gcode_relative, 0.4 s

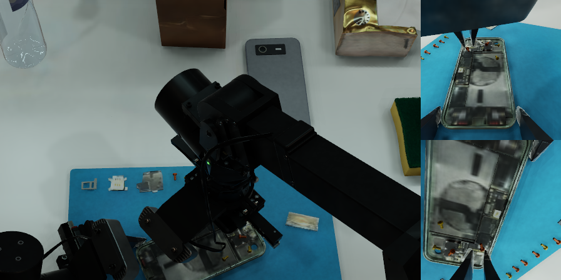R 340 -36 33, 1 0 -100, 76 65 1, 10. L 275 52 12, 38 -83 -41, -91 -41 0, 73. Camera 3 0 860, 47 -2 -88, -1 -100 2

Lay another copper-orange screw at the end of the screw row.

T1 G91 G1 X-0.1 Y0.6 Z-7.0 A0.0 B0.0 C0.0 S8.0
T2 G91 G1 X0.0 Y0.0 Z0.0 A0.0 B0.0 C0.0 S60.8
